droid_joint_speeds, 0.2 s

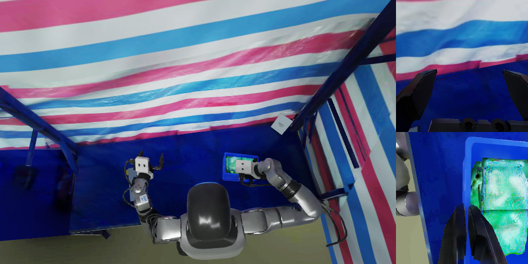R joints -16 -83 -1 -40 42 48 61, 181 -148 158, 3 50 -86, 98 -16 -7, 3. L joints -11 24 36 -46 -20 71 -27, 298 212 177, 92 -24 -31, -23 -97 6, 82. Camera -11 32 1153, 37 -2 -93, -8 -100 -1

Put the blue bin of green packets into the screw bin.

[0.27, 0.05, 0.01, -0.05, -0.11, -0.20, -0.19, 1.00, 0.00, 0.00, 0.00, 0.00, 0.00, 0.00, 0.00, 0.00]
